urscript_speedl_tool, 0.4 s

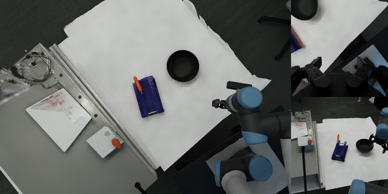R 352 1255 108, 0 100 -3, 99 -1 -16, 85. Camera 1556, 0 99 12, 100 0 0

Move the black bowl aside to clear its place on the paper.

speedl(in_tool([0.061, -0.068, 0.067, 0.20, -0.33, 0.23]), a=5)
rq_move(0)
